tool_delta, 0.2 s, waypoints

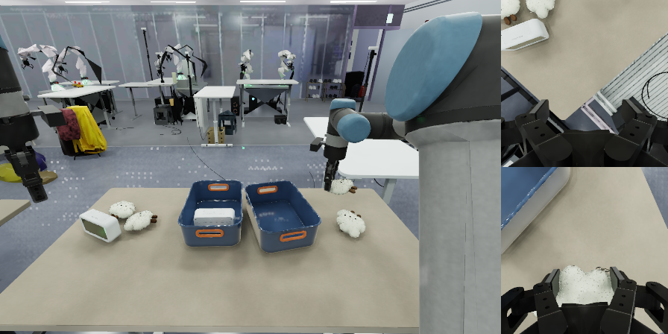R 294 436 750, 0 100 -1, 47 1 88, 57. L -442 252 409, -2 100 -1, 73 1 -69, 85. Camera 558, 0 44 90, 100 0 0

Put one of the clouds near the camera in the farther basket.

R505499489499500500475 L500500500
